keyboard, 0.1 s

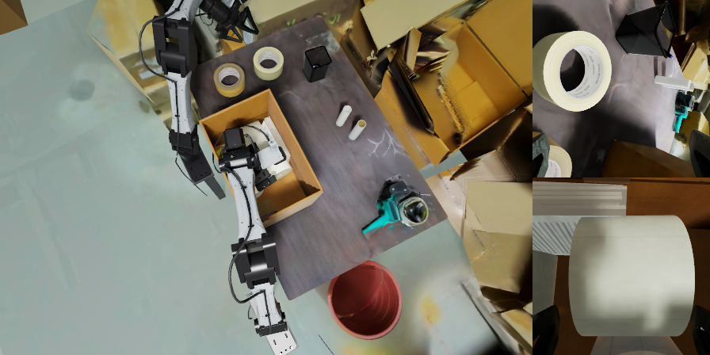R -1 954 273, 42 88 23, 48 0 -88, 92. L -64 876 710, 74 64 -23, 57 -77 -30, 98. Camera 1047, 0 97 24, 100 0 0

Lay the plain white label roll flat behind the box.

R> d2 f3 s2 k1 x1
